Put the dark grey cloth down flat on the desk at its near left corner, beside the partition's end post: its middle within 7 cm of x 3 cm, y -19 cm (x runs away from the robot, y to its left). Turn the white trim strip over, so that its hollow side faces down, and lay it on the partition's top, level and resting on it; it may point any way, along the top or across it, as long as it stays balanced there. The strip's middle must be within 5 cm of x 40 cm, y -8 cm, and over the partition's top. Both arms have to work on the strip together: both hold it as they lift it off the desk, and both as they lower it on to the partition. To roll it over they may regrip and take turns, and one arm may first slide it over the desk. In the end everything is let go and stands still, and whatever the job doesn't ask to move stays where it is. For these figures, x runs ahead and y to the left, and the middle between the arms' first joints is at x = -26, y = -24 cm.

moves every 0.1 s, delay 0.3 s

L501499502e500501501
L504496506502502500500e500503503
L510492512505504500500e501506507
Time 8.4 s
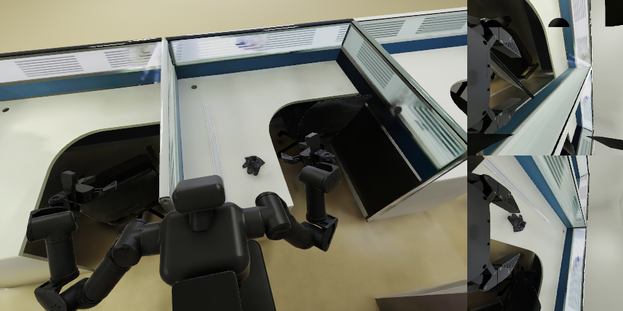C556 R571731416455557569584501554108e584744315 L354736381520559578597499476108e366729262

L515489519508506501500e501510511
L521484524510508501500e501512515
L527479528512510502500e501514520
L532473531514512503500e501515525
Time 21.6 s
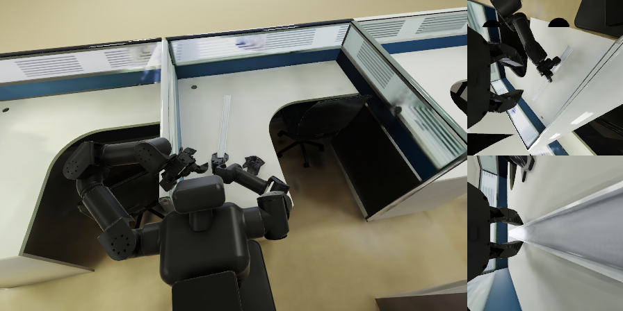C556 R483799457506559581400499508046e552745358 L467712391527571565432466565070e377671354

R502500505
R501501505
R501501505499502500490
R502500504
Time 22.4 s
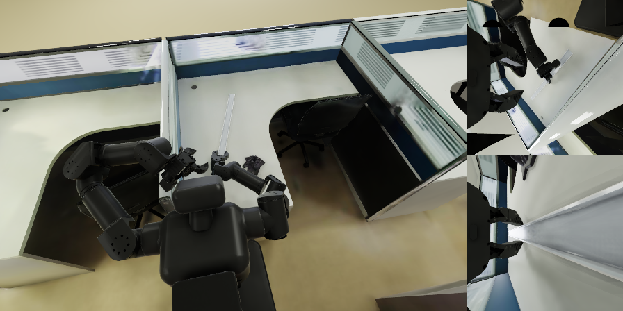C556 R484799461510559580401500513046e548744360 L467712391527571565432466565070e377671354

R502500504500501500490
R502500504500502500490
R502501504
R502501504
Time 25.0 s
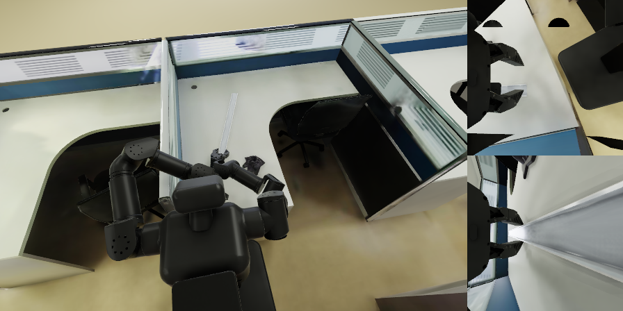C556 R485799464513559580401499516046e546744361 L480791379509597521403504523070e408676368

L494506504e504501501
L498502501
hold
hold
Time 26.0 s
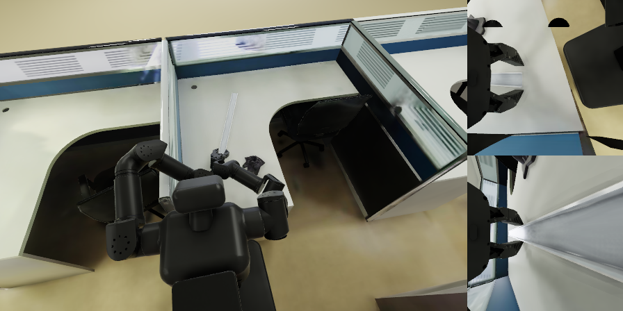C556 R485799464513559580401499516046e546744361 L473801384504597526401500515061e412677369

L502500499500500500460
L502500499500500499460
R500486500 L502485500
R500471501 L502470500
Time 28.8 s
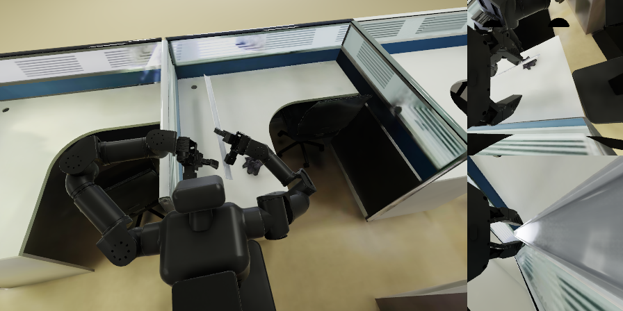C556 R483746462449543574425435487046e576734356 L471732393534589530406532511094e374662348

R501480495498493516490 L482470511503498492500
R500478495498493517490 L482472511503499493500
R500478496497494517490 L481473511503498493500
R498478494497493517490 L481473510502498492500
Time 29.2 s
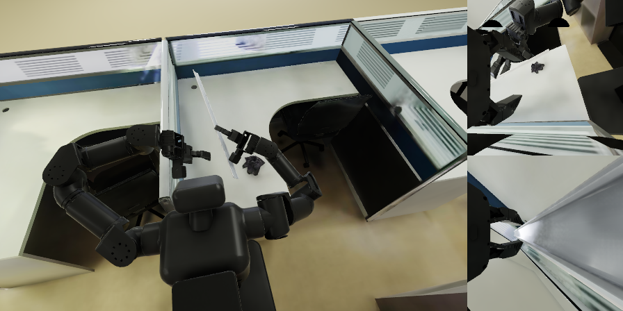C556 R482737458431530566446418481046e580733352 L465720397543583534410542510094e366663340

R497479495497493517490 L480473510502499491500
R497480495496493516490 L479473511503499491500
R495479495495492516490 L479475510503498491500
R494478496495492517490 L480477509503498491500
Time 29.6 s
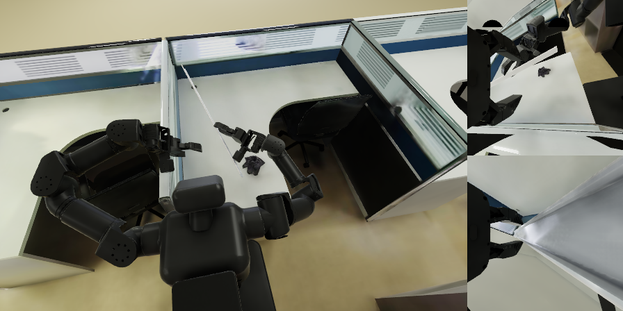C556 R480729455419514557471406482046e580733352 L457710402552577538415552510094e360665333

R493481496495492516490 L480481507502498492465
R492484495494492516490 L479484506502498492465
R491484495493492516490 L481486505502498492472
R490486496493491515490 L482488505502498493489
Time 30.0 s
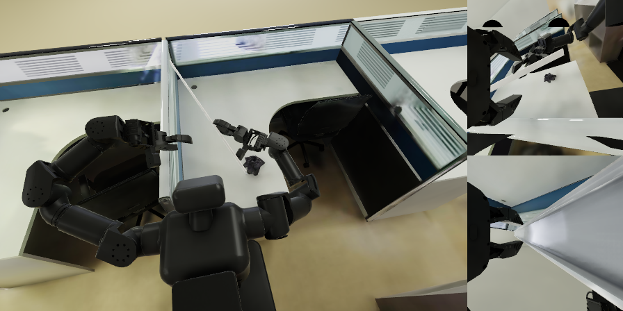C556 R478722452411498546496401488046e577734355 L449700405560568542423563510089e356668327

R489487496493491515490 L486491503501498494500
R489487496492491515490 L488492502501497494500
R488489495491491515490 L489493502501498494500
R488491496491491514490 L489493502501498494500
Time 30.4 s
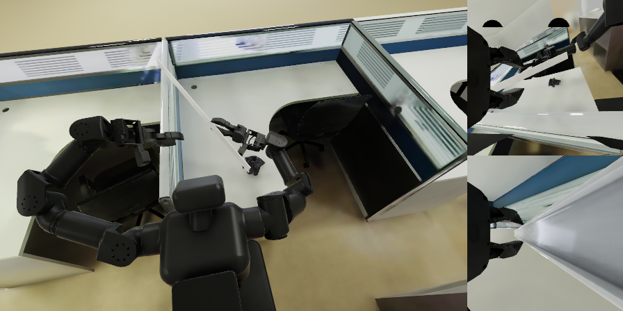C556 R474717450408482536519402500046e570735359 L443695407566560545430570510060e352672321

R487492496491491513490 L488494503501498494500
R486492497490491513490 L488494503501498494500
R490495498494495508490 L492497502500499497500
R490497497494495507490 L491498502500499497500
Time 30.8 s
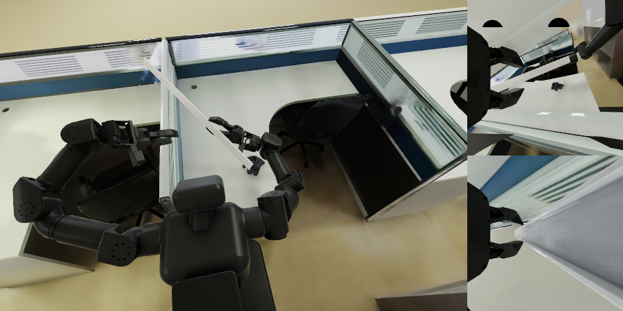C556 R469713448409467527538409517046e562735364 L438692408571552548437577509060e351674318

R490494496492494509490 L489498502501499495500
R489496496493494507490 L489499502501499496500
R489496496493494507490 L489500502500500496500
R488494496491494509490 L487499503500500495500
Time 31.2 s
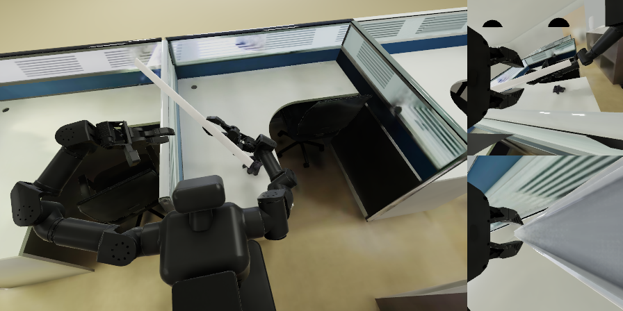C556 R465712447412459524547418531046e555736367 L435691409573547549442581509060e349676316

R488496495492495507490 L487500504500499496500
R488497495492495506490 L488501503500499496500
R487496495490494508490 L486502502500499495500
R487496494492494507490 L487502502500499496500
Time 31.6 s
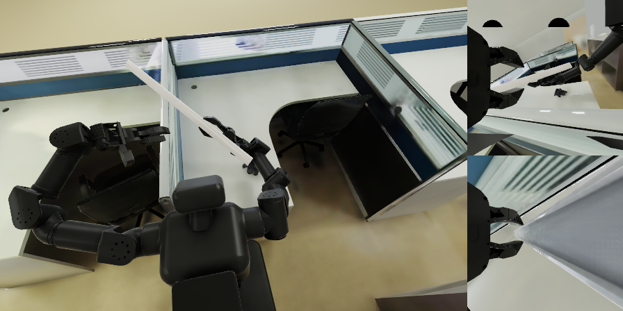C556 R461710446415452523553428544046e549737368 L430690410576542550447584509060e349678314

R487497494491495506490 L488503502500500496500
R487496495489495507490 L487503503500500495500
R487496492491495506490 L486504503499499496500
R487497493491495506490 L487505502499499497500
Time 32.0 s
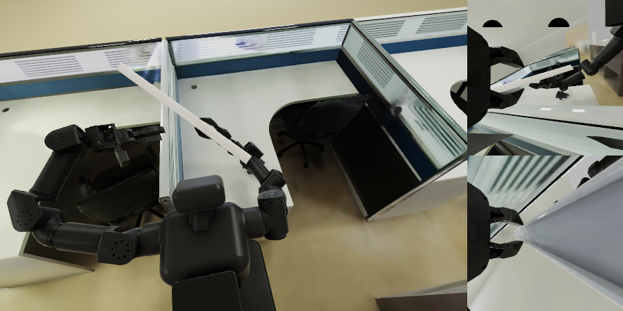C556 R458709445418448524556439556046e545739366 L426690411578537550453588510060e348680312

R487495494490495507490 L486505502499500496500
R486495493491495506490e502503496 L486505503499500496500
R487495493491496505490e504502497 L488505504499499497500
R488495494492496504490 L491504503500500497500
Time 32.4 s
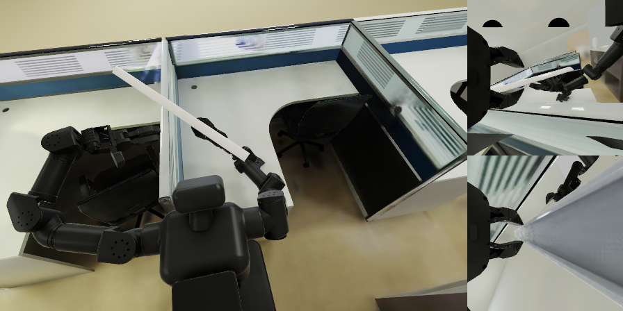C556 R453708444422444528557456569046e545742363 L421691412581531550459591509060e348681312

R489495493492496505490 L491503503500500497500
R493496495495498504490 L493503502
R493496494496498503490 L495503502499500499500
R493496496494498503490 L495503502
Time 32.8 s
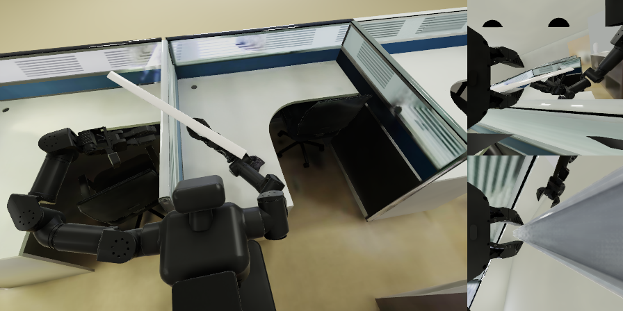C556 R448707443425443532556470577046e545743361 L417692414582527551464593509060e348682313

R492495495494498504490 L494503502499500499500
R493495495495498504490 L494502502500500498500
R494496496496498503490 L496503501
R495496496497498502490e502498503 L497503501
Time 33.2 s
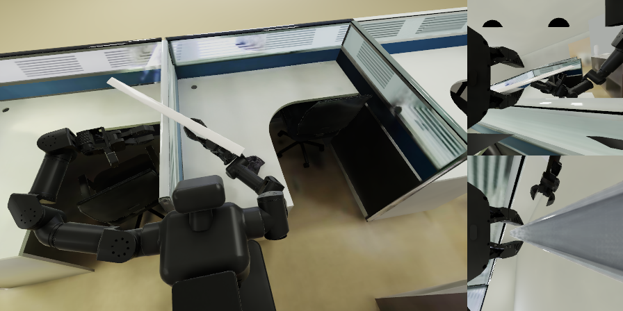C556 R445707442427442535556479580046e545745360 L414692415582525551466594508060e348682313

R496496497497498502490e502497503 L497501501499501500500
R495496496498498502490 L497501502
R495495497498499502490 L497501502500500499500
R495496497497499502490 L498501501
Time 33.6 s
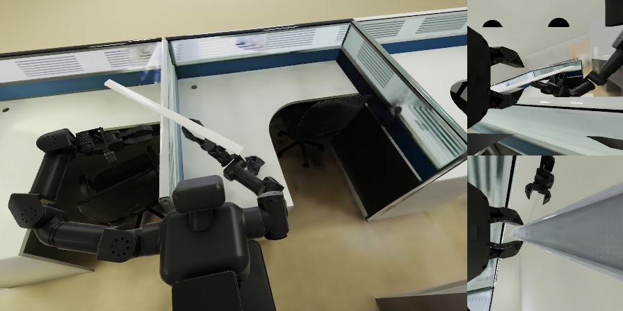C556 R444707441428442538554486583046e545745359 L413693415583524550467594508060e348683314

R496496497497499503490 L498502501
R496496497498499502490 L498501501
R496496497498499502490e501498503 L498501500500500499500
R497496497498499502490 L497501500
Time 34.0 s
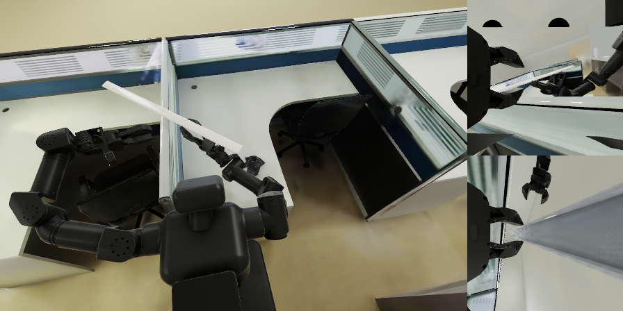C556 R442706441429442539554491584046e545745359 L412693416583523550468595508060e349682315

R496495496499498502490 L496503501
R496495497499499502490 L496502501
R496495497498499502490 L497502500
R496496497498499502490 L496501500500501499500
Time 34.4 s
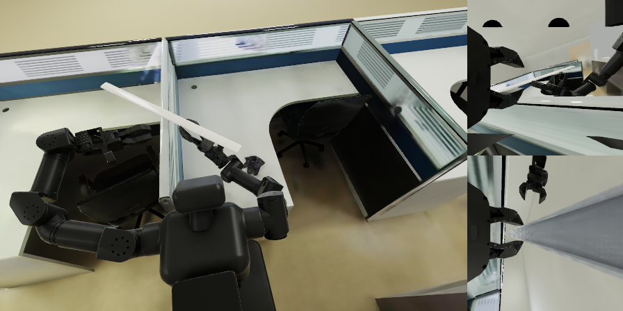C556 R441706441430442541553496585046e544745359 L411693417583522551470595508060e349683316

R497496496498499502490 L497501500
R498497497 L498502501
R499497497e501497504
R500497499e501497504
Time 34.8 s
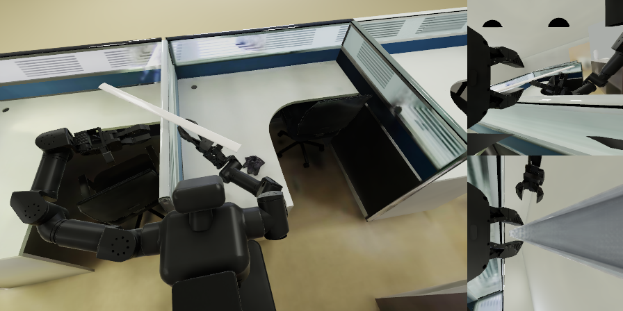C556 R440705440431442543552500585046e544746359 L410693417584521550471595509060e349683317

R499496498
R500496499
R500497499
R500498499
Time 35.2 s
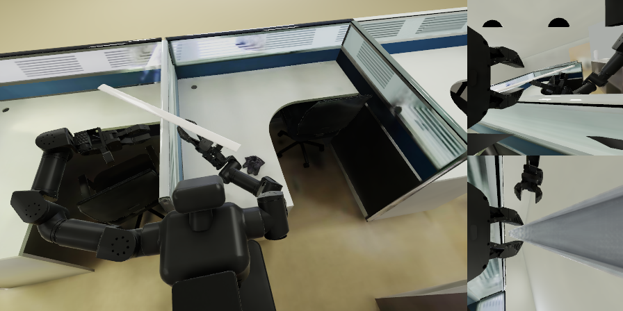C556 R439705440431442543552502586046e544745359 L410694417584521550471595509060e349683317

hold
L499500503500498500500e500500499
L498498514500495497500e500502500
L496496527500491493500e500503501
L492498538500487491500e500505502
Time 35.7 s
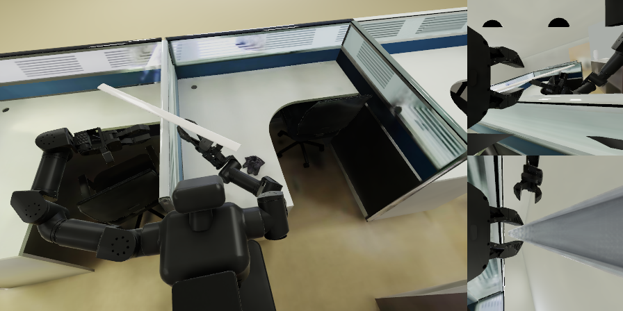C556 R439705440431441543552501586046e544745359 L409694417584522550470595509060e349683317

L487501544500484490500e500507501
L481505548500481489500e500508501
L475509548500480489500e500508501
L469514544499480490500e500508501
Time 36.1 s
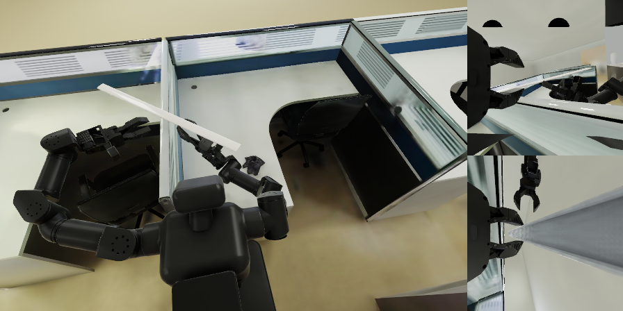C556 R439705440431441542552501586046e544745359 L405692433575512566481598505060e349685317

L466518540498480491500e500508501
L467519533499481493500e500507500
L470520524499484495500e500506499
L476517516499488496500e500505499
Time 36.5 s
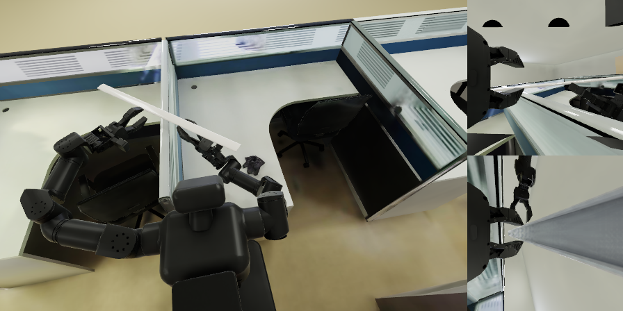C556 R439705440431441542552501586046e544745359 L394695450556503583493600502060e349687318

L484511509499492498500e500503499
L494505503499497499500e500501499
hold
hold
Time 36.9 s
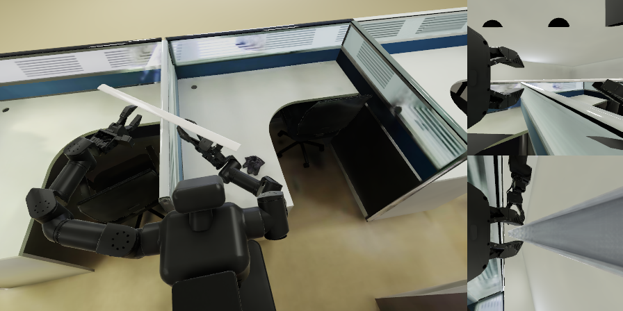C556 R439705440431441542552501586046e544745359 L382702460536500593499600500060e349689318

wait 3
L503502511e504500511
L511501535e514498536
L521499553e524498553
L519498544e523498544
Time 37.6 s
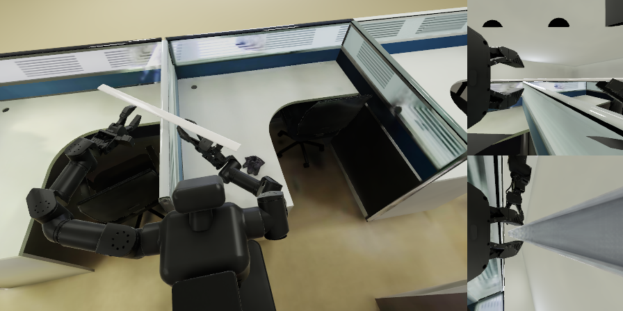C556 R439705440431441542552501586046e544745359 L382703461535501594500600499060e351689322

L506499520e511500519
L498499505
hold
hold
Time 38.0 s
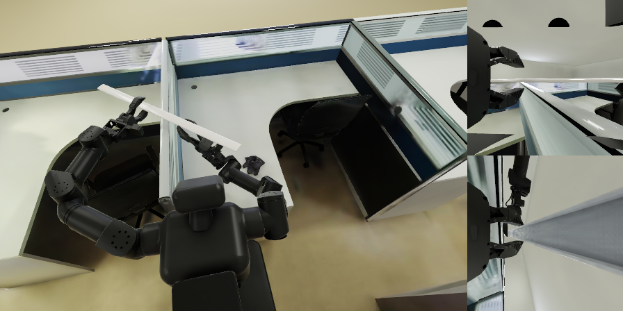C556 R439705440431441542552501586046e544745359 L389702477536501593500600499060e357689335

hold
hold
L500499500500500500460
L500499500500500500460
L500499500500500500460
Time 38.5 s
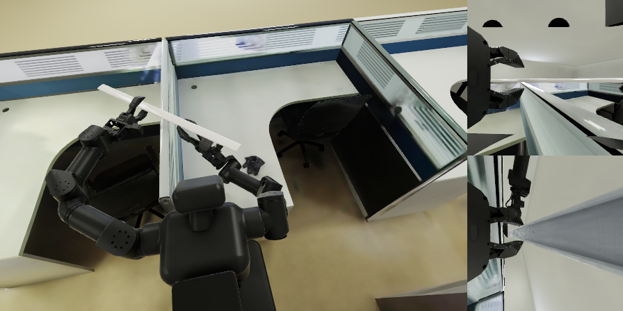C556 R439705440431441542552501586046e544745359 L388702477536501593500600499060e357689335

L500500500500500500467
L500499500500500500478
R500502501 L500499500501500500490
R500502501 L500499500501500500492
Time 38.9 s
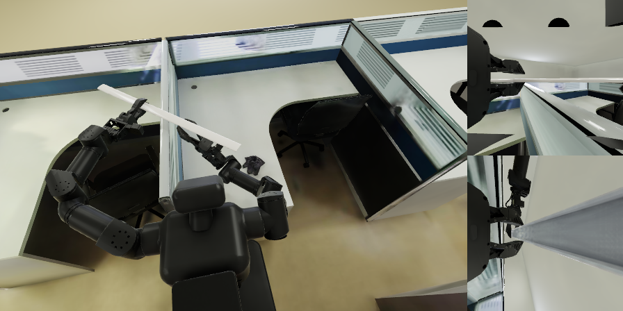C556 R439704440431441542552501586046e544745359 L388702477536501593500600499009e357689335

R500502501 L500499500500500500492
L500500500500500500492
R500503501 L500501500
R500504501 L500503500
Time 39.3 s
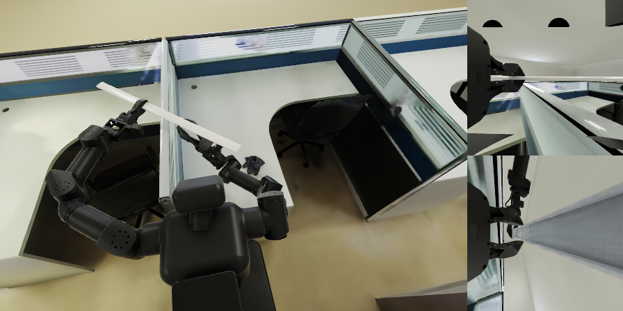C556 R439704440431441542552501586046e544745360 L388702477536501593500600499008e357689335

R500505501 L500504500
R500505501 L500504500
R500505500 L500504500
R500505500 L500504500
R500505501 L500504500
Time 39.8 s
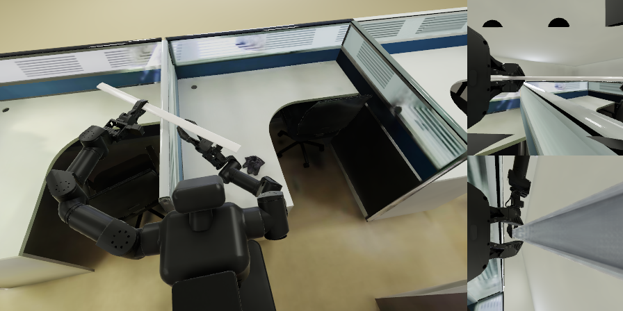C556 R439705440431441542552501586046e544745359 L388703477535500593500600500008e357689335

R500505501 L500504500
R500505500e501497504 L500504500
R500506500e501497504 L500504500
R500505501 L500503500
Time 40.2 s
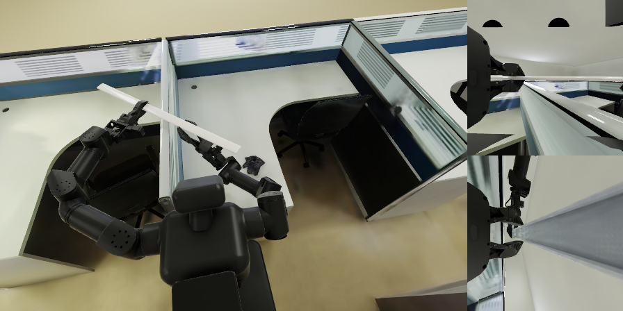C556 R439707440431441542552501586046e543745359 L388705477535500593500600500008e357690336

R500504501 L500503500
R500505501 L500503500
R500505501 L500504500
R500505501 L500504500
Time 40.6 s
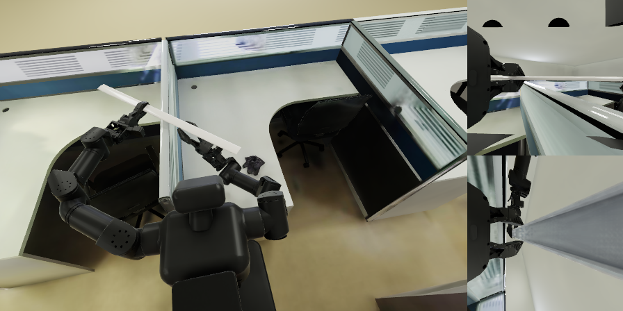C556 R439708440431441542552501586046e543745360 L388706477536500593500600499008e357690336

R500505500 L500504500
R500506500 L500504500
R500506501 L500505500
R500505501e500497504 L500504500
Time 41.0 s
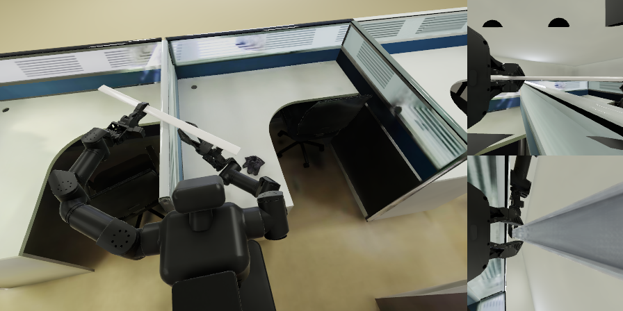C556 R439710440431441542552501586046e542745360 L388708477536500593500600500008e358691336

R501505501e500497504 L500504500
R500504501 L500503500
R500505501 L500504500
R500505501 L500504500
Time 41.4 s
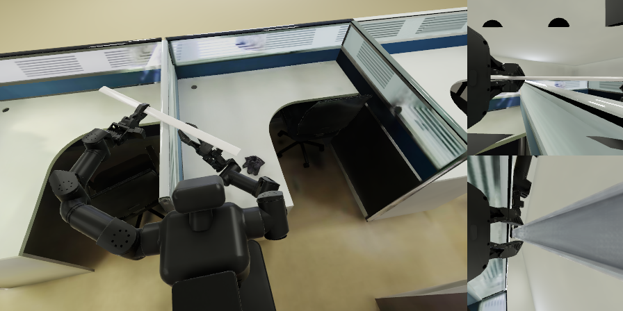C556 R439712440431441542552501586046e541745360 L388710477536501593500600499008e358691336

R501505500 L500504500
R501505500 L501504500
R500505500 L500504500
R500505501 L500504500
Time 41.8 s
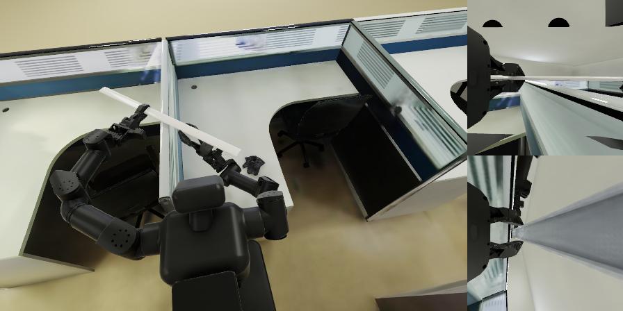C556 R439713440431441542552501586046e541745360 L388711477536500593500600500008e358692336

R500505501 L500504500
R500505501 L500504500
R500506500e499497504 L500505500
R500505500e500496505 L500504500
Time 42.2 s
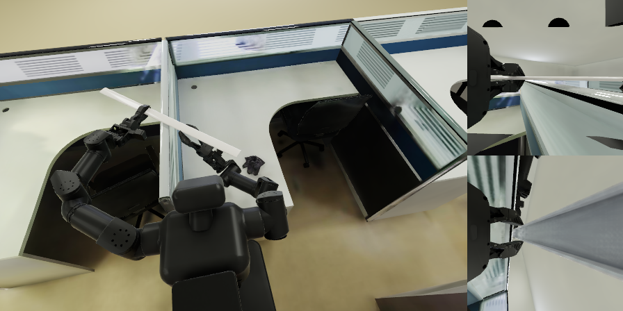C556 R439714440431441542552501586046e540745360 L388712477536500593500600500008e358692336

R500503501 L500502500
R500503501 L500502500
R500505501 L500503500
R500505501 L500504500
